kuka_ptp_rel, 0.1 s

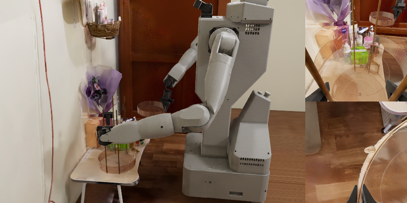R joints -43 -76 92 109 -19 -19 29, 351 -306 392, 8 36 -93, 99 -11 4, 6. L joints 15 46 -13 -65 31 -11 87, 570 384 540, 14 -95 -29, -99 -15 0, 76. Camera 145 1791 1233, 13 -93 -34, -99 -14 0

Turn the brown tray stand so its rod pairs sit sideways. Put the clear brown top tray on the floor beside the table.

R: PTP_REL {A1 2.85, A2 1.37, A3 -2.23, A4 -1.99, A5 -0.03, A6 0.10, A7 -1.28}
R: GRIP(0.0)
L: PTP_REL {A1 1.00, A2 0.96, A3 -2.22, A4 0.54, A5 1.35, A6 -0.96, A7 -0.22}
L: GRIP(70.3)
